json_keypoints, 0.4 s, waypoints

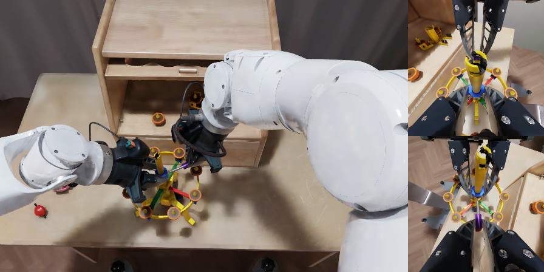R 419 -14 210, -11 36 -93, 94 35 2, 12. L 394 52 202, 22 -62 -76, -94 -35 1, 27. Camera 94 -45 861, 52 -1 -85, -1 -100 0
{"right": {"points": [432.4, -57.6, 321.6, 403.9, -20.0, 210.2, 433.9, -8.9, 210.8]}, "left": {"points": [368.1, 125.9, 292.5, 372.5, 43.8, 202.0, 416.4, 60.0, 201.5]}}

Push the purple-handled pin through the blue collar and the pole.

{"right": {"points": [430.8, -51.7, 321.5, 407.5, -11.8, 210.3, 426.3, -5.0, 210.6]}, "left": {"points": [369.2, 125.9, 292.5, 385.0, 48.5, 201.6, 403.8, 55.3, 201.3]}}
